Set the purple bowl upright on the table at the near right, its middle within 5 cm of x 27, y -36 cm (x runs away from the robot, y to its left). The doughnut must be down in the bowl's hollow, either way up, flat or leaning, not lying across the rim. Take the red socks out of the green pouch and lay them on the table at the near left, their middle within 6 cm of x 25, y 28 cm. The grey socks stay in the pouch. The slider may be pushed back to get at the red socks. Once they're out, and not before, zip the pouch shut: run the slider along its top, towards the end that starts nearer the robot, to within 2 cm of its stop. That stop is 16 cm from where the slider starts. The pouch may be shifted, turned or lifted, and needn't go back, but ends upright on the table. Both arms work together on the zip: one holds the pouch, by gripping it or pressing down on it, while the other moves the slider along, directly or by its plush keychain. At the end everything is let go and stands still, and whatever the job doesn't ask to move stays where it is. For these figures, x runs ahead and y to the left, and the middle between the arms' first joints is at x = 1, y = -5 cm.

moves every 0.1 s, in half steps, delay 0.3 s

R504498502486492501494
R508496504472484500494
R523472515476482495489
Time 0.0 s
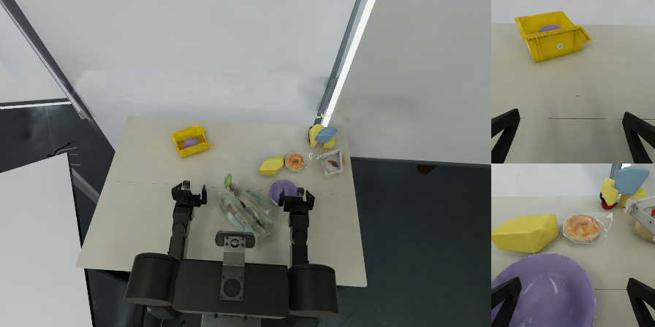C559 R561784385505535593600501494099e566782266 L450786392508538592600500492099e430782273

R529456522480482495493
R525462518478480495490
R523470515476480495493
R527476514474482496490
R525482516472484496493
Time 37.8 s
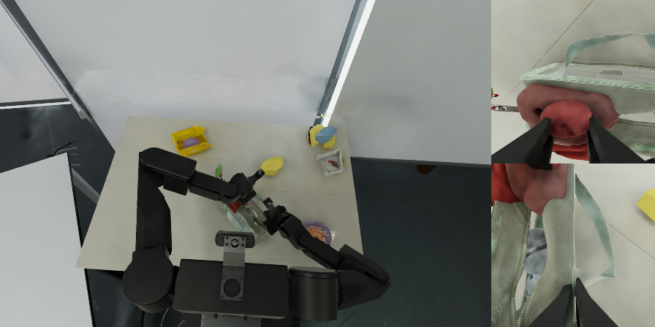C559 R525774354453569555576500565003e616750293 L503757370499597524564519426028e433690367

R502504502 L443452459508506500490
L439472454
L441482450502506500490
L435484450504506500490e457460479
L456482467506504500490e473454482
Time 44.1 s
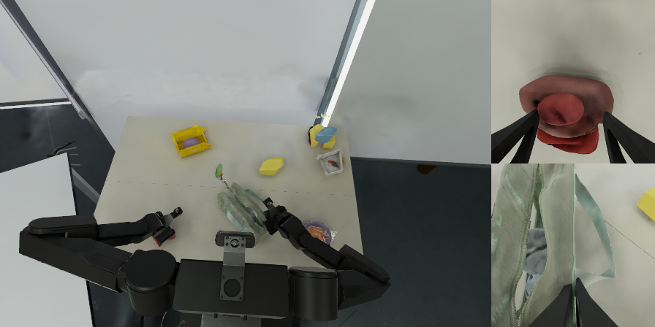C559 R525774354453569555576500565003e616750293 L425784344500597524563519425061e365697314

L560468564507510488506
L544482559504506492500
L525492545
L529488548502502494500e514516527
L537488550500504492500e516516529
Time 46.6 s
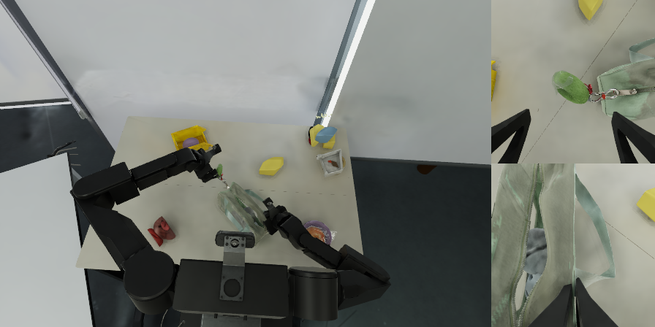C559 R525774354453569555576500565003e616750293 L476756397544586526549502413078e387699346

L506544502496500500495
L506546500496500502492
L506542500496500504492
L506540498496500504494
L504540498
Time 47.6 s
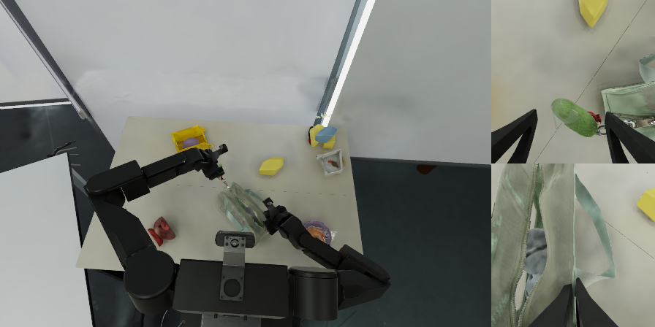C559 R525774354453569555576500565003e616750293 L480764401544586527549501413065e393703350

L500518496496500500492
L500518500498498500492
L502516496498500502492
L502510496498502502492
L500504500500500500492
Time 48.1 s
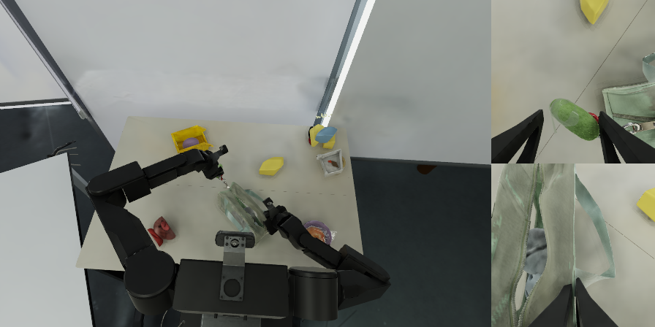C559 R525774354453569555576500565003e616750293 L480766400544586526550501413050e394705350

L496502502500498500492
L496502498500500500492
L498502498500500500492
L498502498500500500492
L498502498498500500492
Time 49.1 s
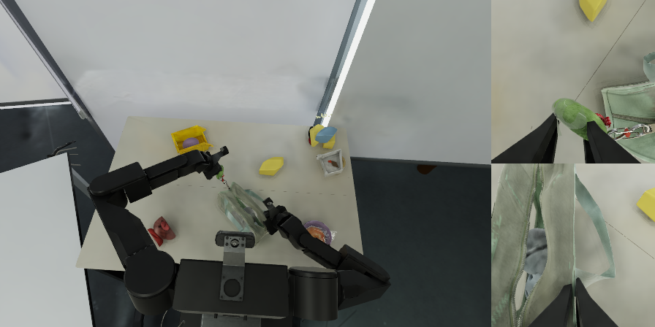C559 R525774355453570555576500565003e616750293 L481767400544586525550500413022e394706350

L500500498500500500506
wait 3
L521502477
L539502454
L545500447500508500500
L556500434498512498500
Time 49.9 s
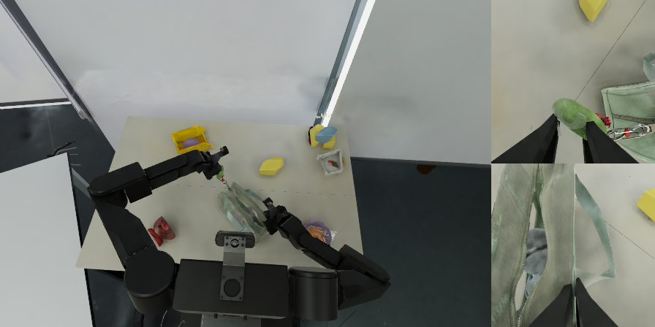C559 R525774355453570555576500565003e616750293 L480767400543586527553501415021e394706350

L560500432498508498500
L556500436498510498500
L558500432500510498500
L558500430500508500500
L554502433498510498500
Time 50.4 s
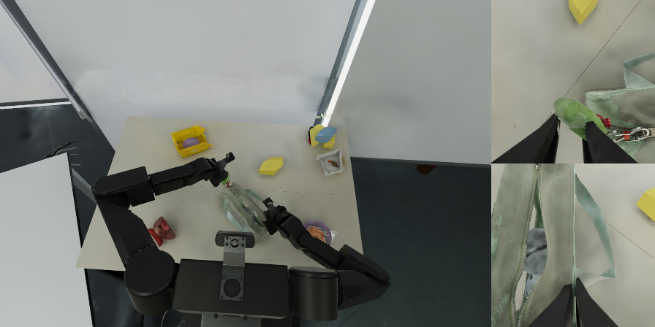C559 R525774355453570555576500565003e616750293 L489767390543586527553500415020e397709351

L556502432498512498500e531532510
L554502431500508500500e537536512
L552502435498508498500
L554500431498510498500
L550502435498506500500
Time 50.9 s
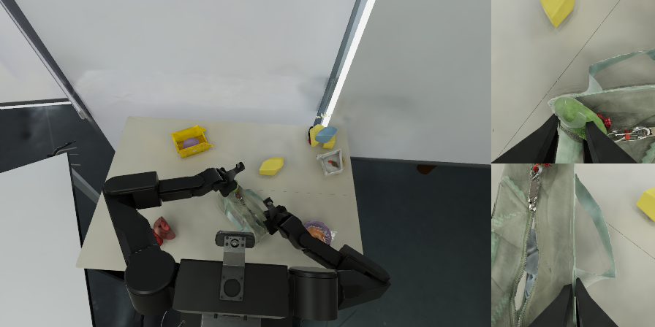C559 R526774355454570555576500565003e616750293 L498768380541586529554502416020e403714354

L550502435498510498500
L544502441498510498500
L535502450498508500500
L533502452498508500500
L529502458498508498500
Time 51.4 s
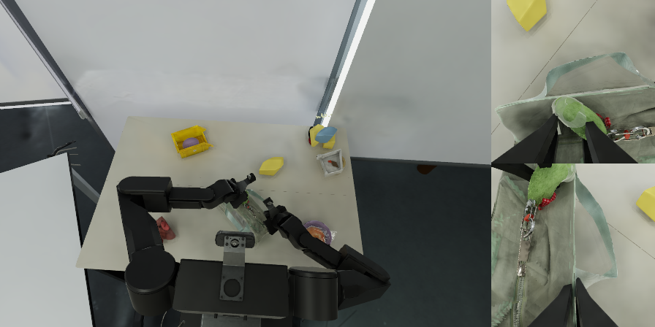C559 R526774355454570555577500564003e616750293 L508768369542586528553501415020e411719357

L524502462498506498500
L518502471
L516502471500506500500
L516502473500506500500
L518502469498506500500
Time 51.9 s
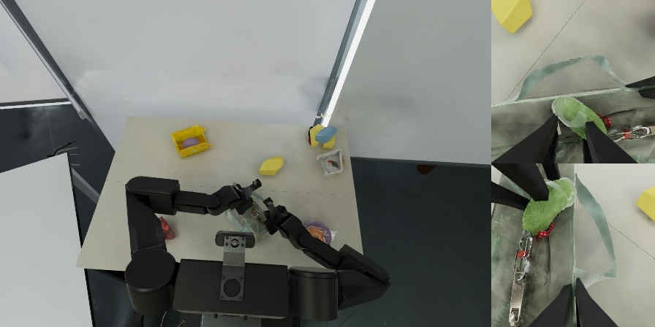C559 R526774355454570555577500564003e616750293 L512768364543586527553500415020e417722358

L518502469498506500500
L516502471498506500500
L511502477498506500500
L509502481498506500500e506512498
L507502484e506512498
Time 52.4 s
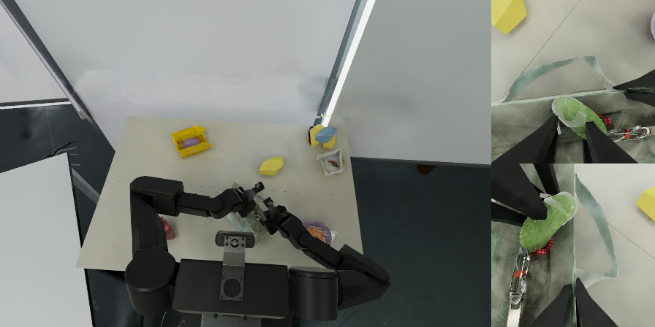C559 R526774355454570555577500564003e616750293 L514768361543586527553501415020e419723359

L507502484
L505502486
L505502486
L503502488
L503502488
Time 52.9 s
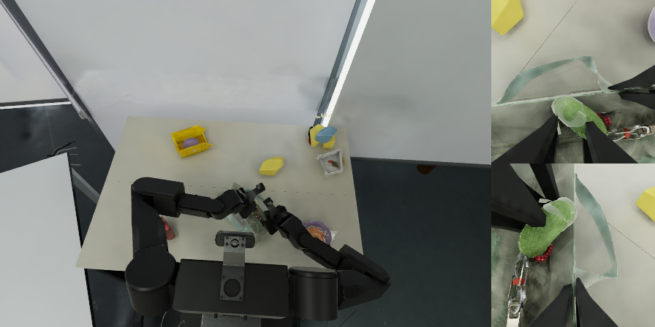C559 R526774355454570555576500564003e616750293 L515768361543586527552501415020e420724359

L503502490
L503502490
L503502490
L503502490
L503502490
L503502490
L503502490
L503502490
R500500500500500500519 L503502490500504500530
R498500500500500500519 L503500490500504500530
R496496498500500502514 L502498498500500498519
R488482497 L497496514
R490482495 L495496516
R490484497 L495498514
R492488496 L495498514
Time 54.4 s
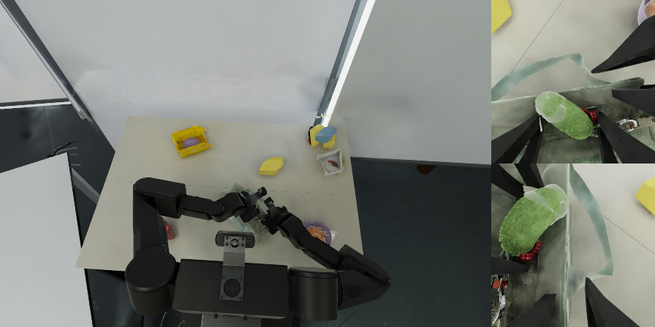C559 R527776355456572554577500563021e616750292 L516768357544587524549500413050e421725359

R511454479502498502510 L476456499502498500510
R529420458500498500510 L455416487502498500510
R543396451506498500515 L448384477504500498516
R541396451506498502510 L452374477508502496512
R522436469504498502505 L475420482506506496506
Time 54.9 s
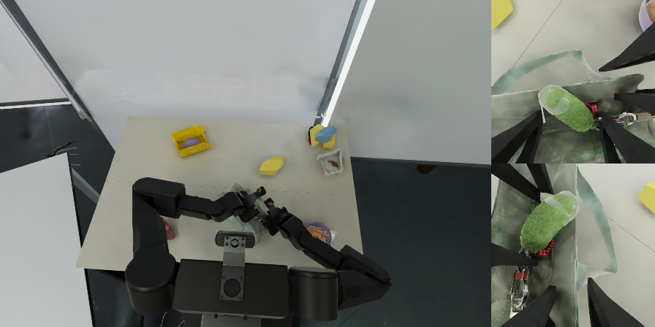C559 R529769351455572552577502564029e618747291 L512764355542588523550498414058e419722359

R507470492506498500500e505494488 L490466495506504496500
R500494502e494510494 L494494502
R498500504 L494496500
R494502502 L494496502
R494500502 L496496500
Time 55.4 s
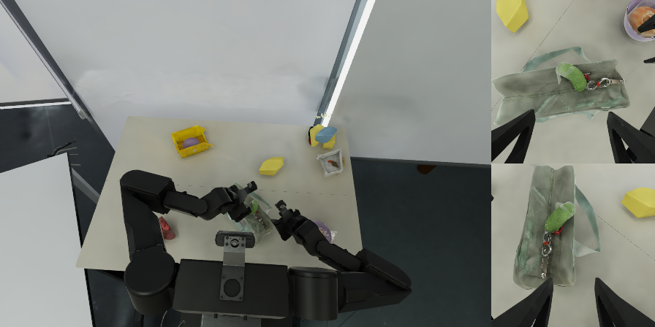C559 R535756344455571554577500564039e625738287 L506748352544586525550499413069e414714360

R496500502 L496496500
hold
hold
hold
hold
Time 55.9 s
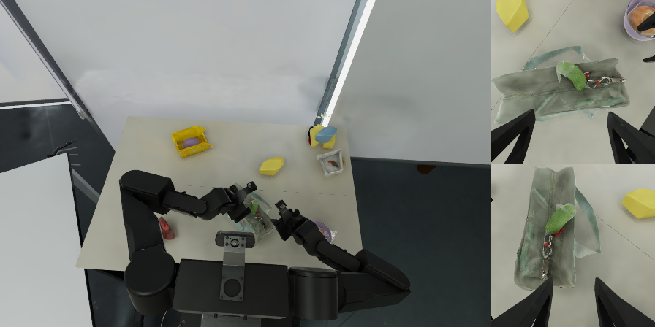C559 R535756344454571554577500564039e625739287 L506748352544586525550500413069e413714359

hold
hold
hold
hold
hold
hold
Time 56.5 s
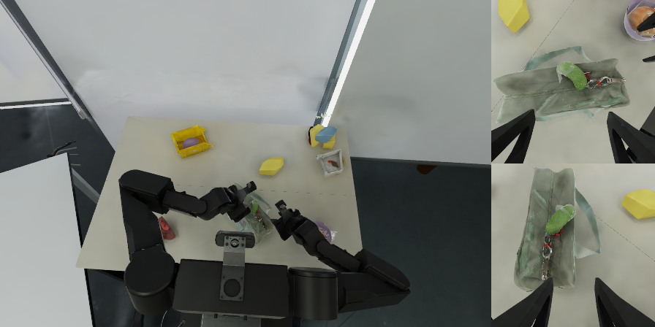C559 R535756344454571554577500564039e625739287 L506748352544586525550500413069e413713359

hold
hold
hold
hold
hold
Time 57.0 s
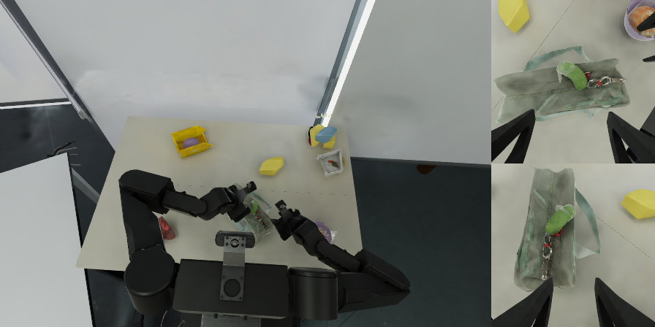C559 R535756344454571554577500564039e625739287 L506748352544586525550500413069e413713359

hold
hold
hold
hold
hold
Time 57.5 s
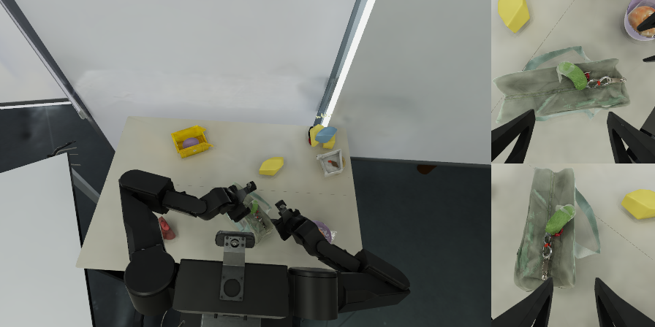C559 R535756344454571554577500564039e625739287 L506748352544586525550500413069e413713359

done
